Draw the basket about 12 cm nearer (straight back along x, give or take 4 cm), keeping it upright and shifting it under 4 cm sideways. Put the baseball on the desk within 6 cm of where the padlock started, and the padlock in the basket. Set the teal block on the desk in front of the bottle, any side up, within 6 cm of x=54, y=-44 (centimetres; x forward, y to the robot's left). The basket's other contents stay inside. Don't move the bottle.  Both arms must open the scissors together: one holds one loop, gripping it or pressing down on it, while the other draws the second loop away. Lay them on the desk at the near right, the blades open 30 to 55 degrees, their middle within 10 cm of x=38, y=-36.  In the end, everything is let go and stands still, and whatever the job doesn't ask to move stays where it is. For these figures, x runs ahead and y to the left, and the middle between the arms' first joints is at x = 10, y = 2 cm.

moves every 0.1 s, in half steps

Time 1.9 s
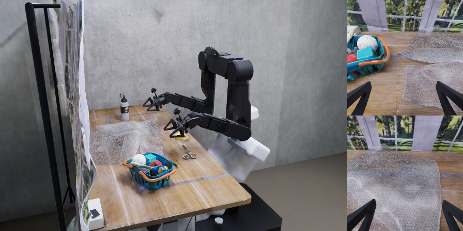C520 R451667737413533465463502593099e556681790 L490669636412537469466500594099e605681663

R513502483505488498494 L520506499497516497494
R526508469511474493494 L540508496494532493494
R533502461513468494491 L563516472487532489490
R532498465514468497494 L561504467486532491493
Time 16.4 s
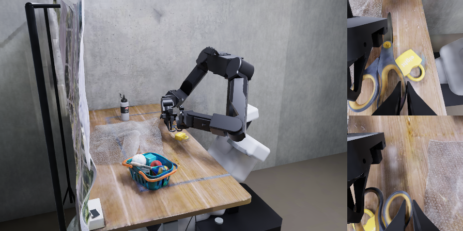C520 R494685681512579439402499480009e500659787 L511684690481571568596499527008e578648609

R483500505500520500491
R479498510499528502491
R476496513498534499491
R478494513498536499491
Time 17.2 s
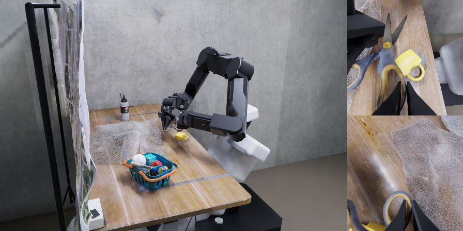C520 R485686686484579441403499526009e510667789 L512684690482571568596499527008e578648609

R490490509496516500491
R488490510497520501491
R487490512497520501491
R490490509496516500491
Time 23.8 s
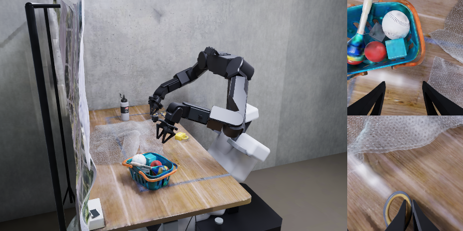C520 R458696779466577447413494548009e529629850 L482668606458587476446497584056e576638603

R505554510502502494492 L476514478498482493500
R501538513 L483510487499488497500
R498524510 L484512496501490496500
R497518508 L482508496501490496500e470482500
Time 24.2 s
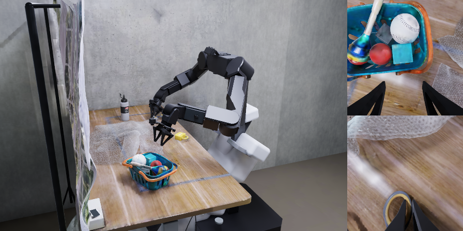C520 R459701780466578447413495548009e529631849 L480670602463588472438498578056e571636603

R500522506 L479504492499490497500e469476497
R500522506 L486504493497492497500
R500520506 L490508488499490497500
R497520508 L485510494499490497500
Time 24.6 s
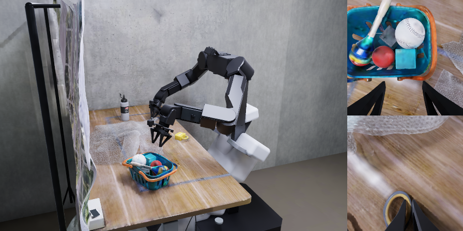C520 R459703780466578447413495548009e529632849 L478670600466589469432500573056e566633603

R498520506 L482506498498492499500
R500518506 L486504503e481484499
R500514504 L492502504e489484496
R500512504
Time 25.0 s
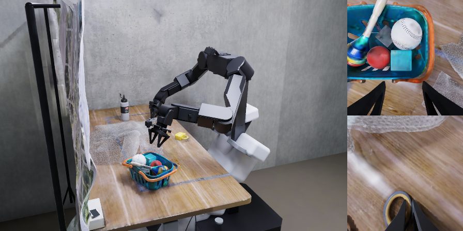C520 R459704780466578447413495548009e529633848 L476671601467589469431500572056e563632603

R500512504 L501496492
R500512506 L501496492
R500510506 L501496492
R500508504 L501496492
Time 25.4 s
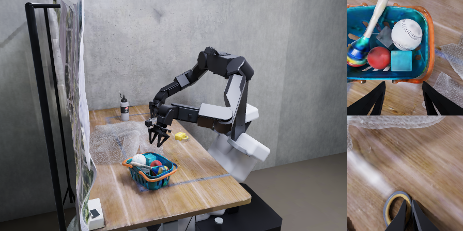C520 R459705781467578448413495549009e529633848 L476671601467589468431500572056e563632603

Re505508498 L502498494
L502500494
L502500494
R499498504 L504500495
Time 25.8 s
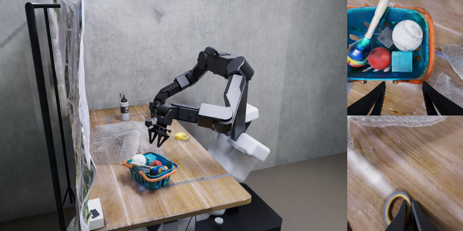C520 R459706780467579447412496548009e529634848 L476671600467589468430500572056e563632603

R499498504
R497498503
hold
hold
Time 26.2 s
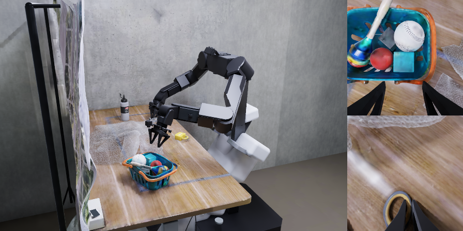C520 R459706780467579448413495549009e529634848 L476671600467589468430500572056e563631603

hold
hold
hold
R502500501498500499514
R502500501500500500510
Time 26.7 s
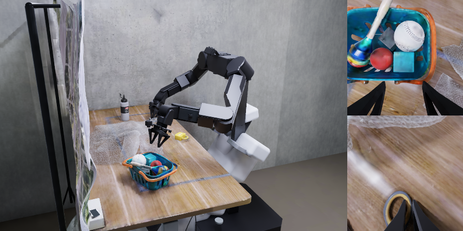C520 R459705780467579448413496548014e529634848 L476671600467589468430500572056e563631603

R499502502500500500507
hold
hold
hold
R501482498 L493512495
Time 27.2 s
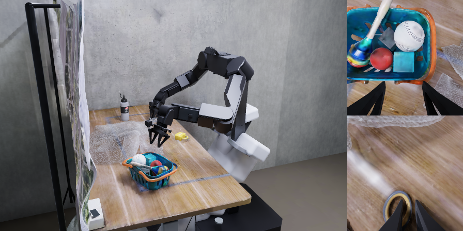C520 R459706781467579448413496549018e529633848 L476671600467588467431501572056e563632603

R500464500 L487524489
R504440500 L484542486
R506422500 L480556486505498498500
R509420499500496504500 L480556501508500496500
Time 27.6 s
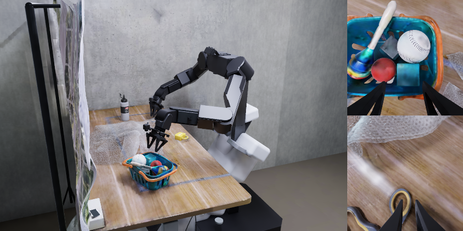C520 R459696781467579448414498550018e530628851 L473676594466587465431502572056e563633604

R512434496 L486544508508500496500
R515448493 L489530507507500498500
R512456496 L491526507507500498500
R508468495 L491524512
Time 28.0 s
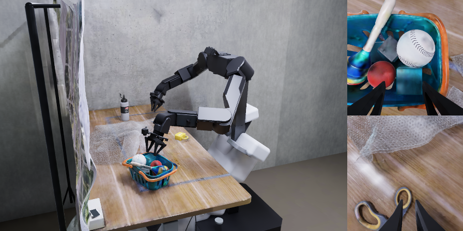C520 R461688782467578447413497550018e531622854 L472679592466588466431502572056e562634605

R506472496 L490524516
R508474495 L490524516
R508474496 L492524516
R506476496 L493524514
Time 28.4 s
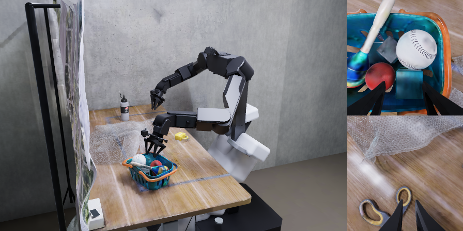C520 R462684782467578447413497550018e531619855 L471681592466588466431502572056e561635606

R506476496 L492524516
R506476496 L492522516
R505478498 L492522516
R506484496 L491518518
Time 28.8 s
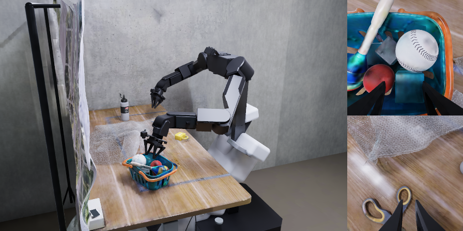C520 R462682782467578447413497550018e531617856 L470682591466588466431502572056e561635606

R506490496 L494516517
R505492493 L496516518
R504492495 L496516518
R504492495 L496516518
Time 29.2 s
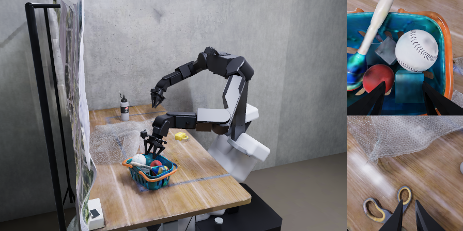C520 R463681782467578447413497549018e532616856 L470682591466588466431501572056e561635607

R501494496 L496516518
R501496498 L497514514
L501512509
L503508503
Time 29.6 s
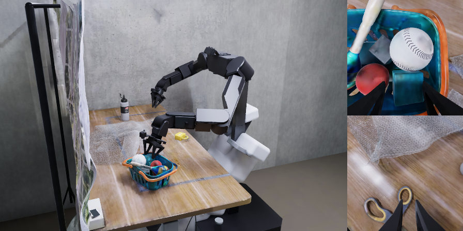C520 R463681782467578447413497549018e531616856 L469683593466588467431500572056e560636607

L504508501
L504506501
L504506500
L502506501
L504506501
L504506500
L502504501
L503504499
L503504499
L503504499
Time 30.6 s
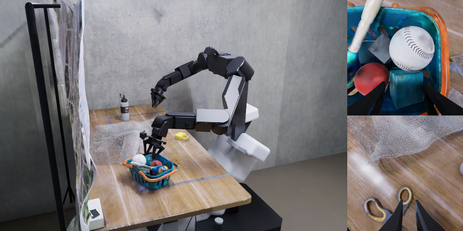C520 R463681782467578447413497549018e531616856 L470685593467589468431500572057e560636607

hold
L492486497
L490482498
L490484498
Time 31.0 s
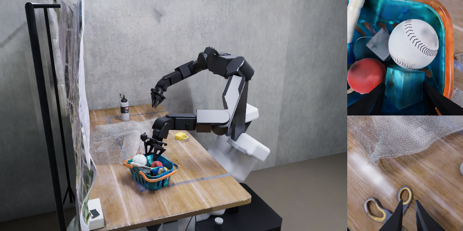C520 R463681782467578447413497549018e531616856 L471686593468589468431501572057e560637608

L494488500
L495478502499500497505
L496466505498502493505
L489468502499506485500
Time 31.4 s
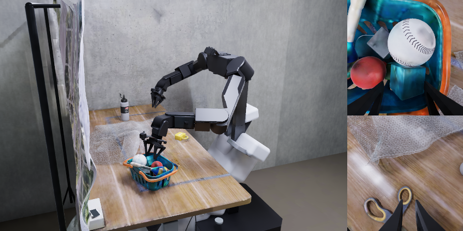C520 R463681782467578447413497549018e531616856 L471684595473592470431503573061e558634607

L489478496501508475500
L488486487498506470500
L486492491499504468500
L486496497502506467500
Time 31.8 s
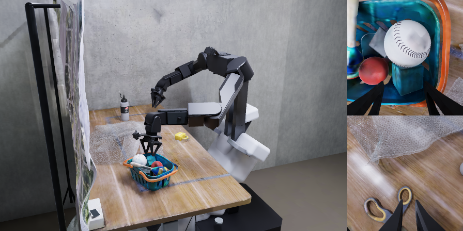C520 R463681782467578447413497549018e531616856 L469681595492596474438516577061e549626608

L485494494501506468500
L491496490498500482500e459460513
L497498490498498495500e482476502
L503498491
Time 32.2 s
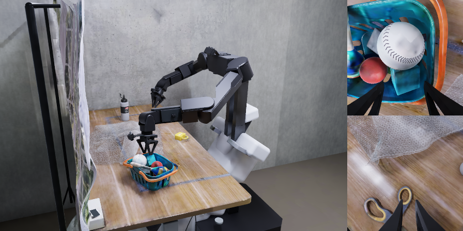C520 R463681782467578447413497549018e531616856 L467681595503597475442522578061e541620611

L504498489
L504500489
L503498491
L503498492
L501500496
